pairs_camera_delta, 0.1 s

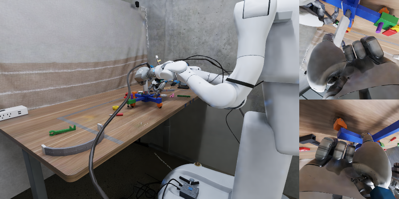R 19 -25 1143, -31 95 -8, 73 19 -66, 24, tips -48 -146 233, -46 -178 233, -20 -142 134, 1 -143 131, 21 -149 123. L -27 -128 1071, 9 47 88, -99 0 11, 27, tips -65 147 219, -65 185 220, -32 149 122, -11 151 120, 9 157 112. Camera 329, 0 -96 -27

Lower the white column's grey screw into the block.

R: position x=+0 y=+0 z=+0 grip=-24 thumb thumb_x=+0 thumb_y=+0 thumb_z=+0 index index_x=+0 index_y=+0 index_z=+0 | L: position x=-2 y=+1 z=+3 rotation rx=-1.4 ry=+0.0 rz=-0.1 grip=-27 index index_x=+0 index_y=+0 index_z=+0
